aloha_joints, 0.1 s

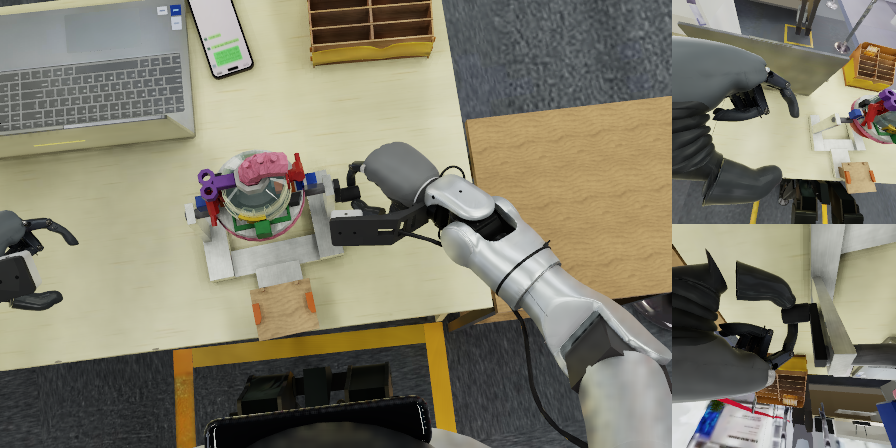R joints -31 -21 51 -67 35 9 -2, 412 -102 106, 4 54 -84, 99 8 9, 18, tips 66 98 110, 65 120 142, 46 91 76, 21 106 83, 1 113 79. L joints -10 44 -12 -97 -5 -43 -10, 325 281 267, -30 -67 -68, -95 28 15, 61, tips 63 -87 117, 60 -153 127, 32 -104 59, 13 -114 66, -8 -116 61. Camera 140 -43 1233, 20 -2 -98, -12 -99 0
[-0.167, 0.762, -0.206, -1.701, -0.083, -0.755, -0.178, 0.58, 0.063, -0.087, 0.117, 0.060, -0.153, 0.127, 0.032, -0.104, 0.059, 0.013, -0.114, 0.066, -0.008, -0.116, 0.061, -0.549, -0.373, 0.888, -1.172, 0.620, 0.159, -0.035, 0.19, 0.066, 0.098, 0.110, 0.065, 0.120, 0.142, 0.046, 0.091, 0.076, 0.021, 0.106, 0.083, 0.001, 0.113, 0.079]

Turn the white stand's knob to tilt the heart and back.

[-0.167, 0.762, -0.206, -1.701, -0.083, -0.755, -0.178, 0.61, 0.063, -0.088, 0.116, 0.060, -0.152, 0.127, 0.032, -0.104, 0.059, 0.013, -0.114, 0.066, -0.008, -0.116, 0.061, -0.527, -0.392, 0.887, -1.218, 0.616, 0.164, -0.016, 0.00, 0.066, 0.098, 0.110, 0.065, 0.120, 0.142, 0.046, 0.091, 0.076, 0.021, 0.106, 0.083, 0.001, 0.113, 0.079]
